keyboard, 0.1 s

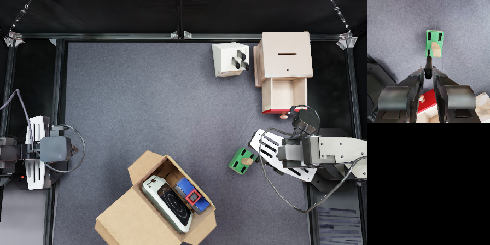R 212 656 -2, -6 100 -6, -84 -2 54, 10. L -268 629 21, 45 89 4, -10 1 100, 0. Camera 857, 0 99 14, 100 0 0

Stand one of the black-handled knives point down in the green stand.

R> f2 x10
